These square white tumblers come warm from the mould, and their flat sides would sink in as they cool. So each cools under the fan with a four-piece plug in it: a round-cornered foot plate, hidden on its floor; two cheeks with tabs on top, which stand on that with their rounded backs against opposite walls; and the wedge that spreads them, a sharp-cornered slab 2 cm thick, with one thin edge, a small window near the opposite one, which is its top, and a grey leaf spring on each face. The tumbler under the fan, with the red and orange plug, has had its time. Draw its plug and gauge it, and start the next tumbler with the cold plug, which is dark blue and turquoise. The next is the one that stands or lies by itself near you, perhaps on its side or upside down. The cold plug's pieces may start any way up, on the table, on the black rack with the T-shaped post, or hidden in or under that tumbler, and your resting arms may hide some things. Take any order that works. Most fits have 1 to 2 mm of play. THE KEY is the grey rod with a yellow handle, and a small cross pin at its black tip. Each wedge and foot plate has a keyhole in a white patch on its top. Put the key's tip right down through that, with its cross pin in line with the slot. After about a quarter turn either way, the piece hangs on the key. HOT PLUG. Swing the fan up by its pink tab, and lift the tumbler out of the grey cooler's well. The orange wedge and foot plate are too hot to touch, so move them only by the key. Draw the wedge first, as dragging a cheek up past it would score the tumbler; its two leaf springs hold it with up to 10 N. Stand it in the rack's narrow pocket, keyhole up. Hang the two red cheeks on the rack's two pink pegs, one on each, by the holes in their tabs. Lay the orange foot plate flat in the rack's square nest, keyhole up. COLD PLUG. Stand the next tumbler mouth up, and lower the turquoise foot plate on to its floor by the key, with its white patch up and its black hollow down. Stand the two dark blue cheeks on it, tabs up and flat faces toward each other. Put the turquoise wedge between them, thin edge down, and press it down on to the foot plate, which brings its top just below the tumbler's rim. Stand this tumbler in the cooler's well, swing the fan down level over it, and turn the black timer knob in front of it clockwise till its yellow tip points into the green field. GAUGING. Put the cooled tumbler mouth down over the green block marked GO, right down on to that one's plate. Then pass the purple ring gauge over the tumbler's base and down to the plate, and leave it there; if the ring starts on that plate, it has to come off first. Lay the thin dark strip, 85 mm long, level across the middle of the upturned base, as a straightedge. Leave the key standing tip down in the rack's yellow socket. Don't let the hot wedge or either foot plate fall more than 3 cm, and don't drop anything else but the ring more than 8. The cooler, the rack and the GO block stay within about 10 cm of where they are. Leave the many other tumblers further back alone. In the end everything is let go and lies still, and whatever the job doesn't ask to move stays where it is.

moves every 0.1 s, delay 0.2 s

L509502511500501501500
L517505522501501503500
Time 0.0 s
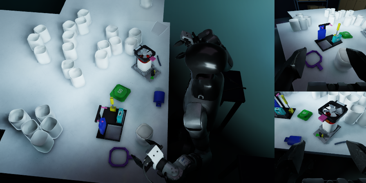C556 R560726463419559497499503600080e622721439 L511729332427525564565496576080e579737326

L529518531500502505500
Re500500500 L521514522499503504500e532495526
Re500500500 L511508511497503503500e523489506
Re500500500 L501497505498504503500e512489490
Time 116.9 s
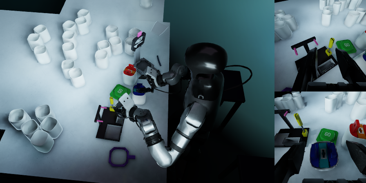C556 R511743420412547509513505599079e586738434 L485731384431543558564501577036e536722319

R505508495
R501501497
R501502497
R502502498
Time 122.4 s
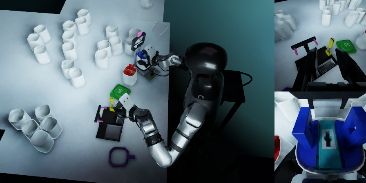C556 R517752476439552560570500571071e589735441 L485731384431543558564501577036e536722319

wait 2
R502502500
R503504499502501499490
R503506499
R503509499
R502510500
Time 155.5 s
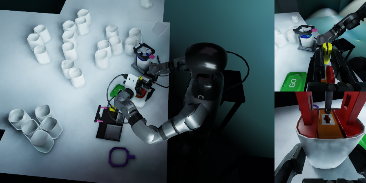C556 R513764414453532418413501550072e575728447 L515726418549520585586500450016e522721342

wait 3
L499503499499500500490
L498505497498500500490
L498507498
L499508499
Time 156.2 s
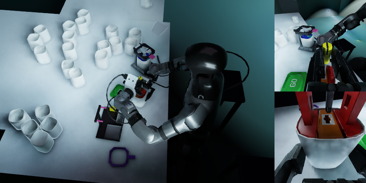C556 R512764414453532418413500550072e575728447 L514725418549520585587500450016e522721342

L500510500
L501510501
L501510501
L501510501
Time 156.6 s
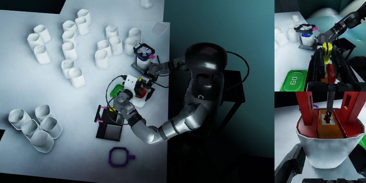C556 R512764414453532418413500550072e575728447 L514727417548520585587500451016e522721342

L501511501
L501512501
L501509500
L501505500
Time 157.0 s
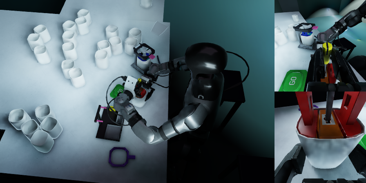C556 R512764414452532418414500551072e575728447 L514730418549520585587500450016e523722343

L501504500
L501504501
L501504501
L501504500
L501502500
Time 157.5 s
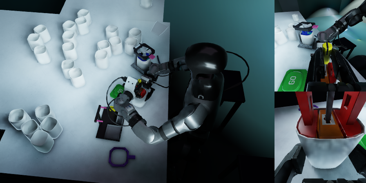C556 R512764414452532418414500550072e575728447 L514730418548520585587500450016e523723343

hold
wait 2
R500500500500504499490 L500500500499496500490
R500500500500509499490 L499500499499491500490
R501499500500517500490 L498499499500483500490
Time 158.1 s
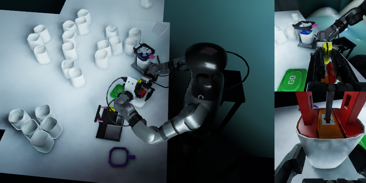C556 R512764414452532418414500551072e576728447 L514731418548521585587500451016e523723342

R500498499500522501490 L497498500500477500490
R499497500500525501490 L496497500500473500490
R498498499500525500490 L495498500500472500490
R498498499501525501490 L495498500500472500490
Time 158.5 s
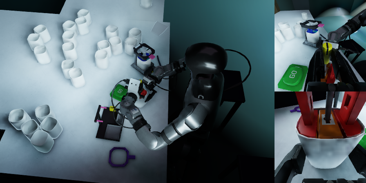C556 R513764414437532430426501567072e584729448 L514731418530521593595500469016e527726336

R499498499501525501490 L496498500500472500490
R500498499501525501490 L497498499499477500490
R500499499501525501490 L498498499499483501490
R500499499502520501490 L498498499500491501490e507508503
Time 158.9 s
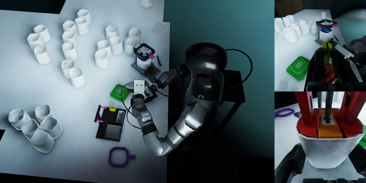C556 R512764414418532453451502587072e592731447 L512731418498521598600499502016e532729332

R501500499502516501490 L499499499500496500490e506507503
R502501499502508500490
R503501497502503500490
R503501498 L502501499
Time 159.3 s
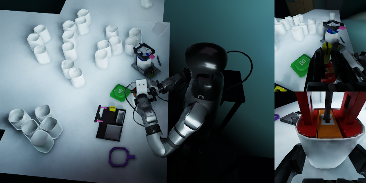C556 R512764414409532473473502596072e595733443 L511731418487521597599499514016e534732332

R503502498 L502501499
R503502498
R503502498
R502501498
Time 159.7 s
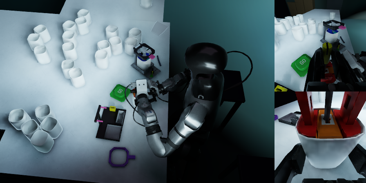C556 R512764414409532475474502597072e596734442 L512731418486521597599500514016e535732332

hold
hold
hold
R500500499 L499494500
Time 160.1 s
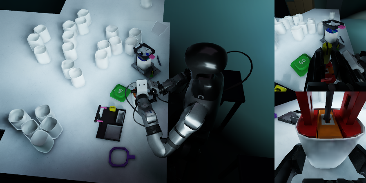C556 R512764414409532476474500597072e596734442 L512731418487522597599499514016e535732332

R500501499 L499487500
L499481500
R501504500 L500477501
R502507502 L501474501
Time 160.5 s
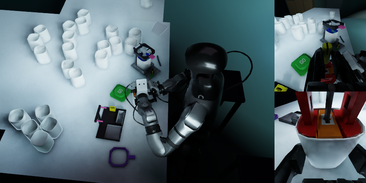C556 R512763414408531475474500597072e596734442 L512730417487523596599499514016e534731332

R502509503501501497490 L501470502504501502490
R503511504501501496490 L501467502504501502490
R503511504501501496490 L500466502504501502490
R503509502501500496490 L500466502504500502490
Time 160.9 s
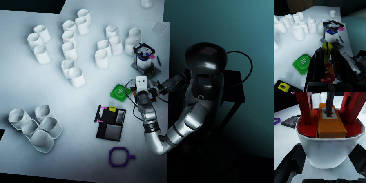C556 R511762413407528474474501596072e596734441 L512725417487526596599499514016e531729334

R503508502501500497490 L499466502505500502490
L499478500
L499479500
L498478500
